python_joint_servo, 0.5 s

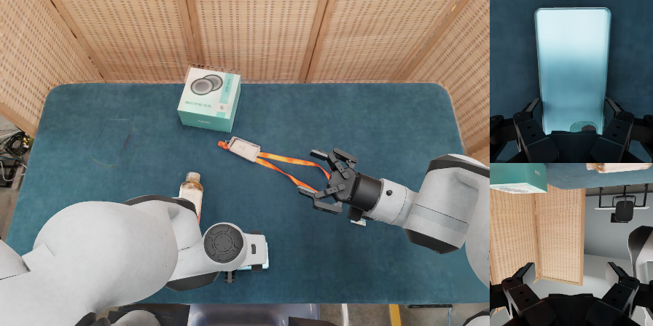R joints 3 3 -22 -154 88 88 -22, 415 -125 253, 29 96 0, -96 29 0, 85. L joints -17 7 -17 -168 32 175 -30, 230 36 18, 1 0 -100, -99 -14 -1, 72. Camera 162 -9 908, 36 4 -93, 10 -99 0
right.servo_j([0.053, 0.053, -0.384, -2.686, 1.544, 1.541, -0.382])
right.gripper.move(0.085)
left.servo_j([-0.298, 0.129, -0.304, -2.936, 0.562, 3.054, -0.516])
left.gripper.move(0.072)

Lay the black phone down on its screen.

left.servo_j([-0.323, 0.159, -0.280, -2.922, 0.590, 3.061, -0.523])
left.gripper.move(0.032)
